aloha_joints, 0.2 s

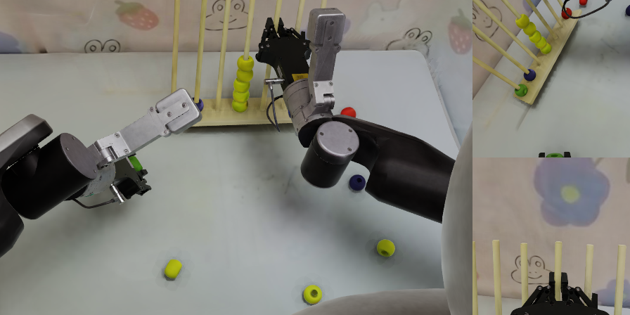R joints 49 25 -80 -84 59 -10 -52, 608 -29 174, 98 14 -11, 14 -99 -4, 8. L joints -24 66 46 -118 -33 45 -16, 404 193 91, 48 -36 -80, -82 -52 -25, 26. Camera 0 204 860, 47 -19 -86, -9 -98 16
[-0.418, 1.155, 0.807, -2.060, -0.573, 0.781, -0.282, 0.37, 0.859, 0.430, -1.400, -1.458, 1.032, -0.174, -0.912, 0.11]

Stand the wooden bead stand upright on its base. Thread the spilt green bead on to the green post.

[-0.418, 1.155, 0.807, -2.060, -0.573, 0.781, -0.282, 0.28, 0.809, 0.390, -1.420, -1.381, 0.881, -0.305, -0.933, 0.00]
